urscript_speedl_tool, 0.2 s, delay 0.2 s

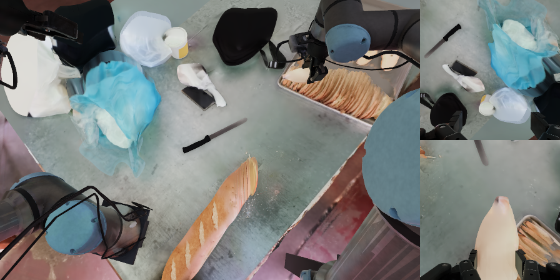R 246 675 497, 0 100 0, -12 0 99, 52. L -358 353 399, 9 89 44, -98 0 20, 88. Camera 892, -11 92 38, 99 11 0

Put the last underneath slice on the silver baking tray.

speedl(in_tool([0.001, -0.002, 0.002, 0.00, 0.00, 0.00]), a=5) # right
rq_move(101) # right
speedl(in_tool([0.000, 0.000, 0.000, 0.00, 0.00, 0.00]), a=5) # left
rq_move(0) # left
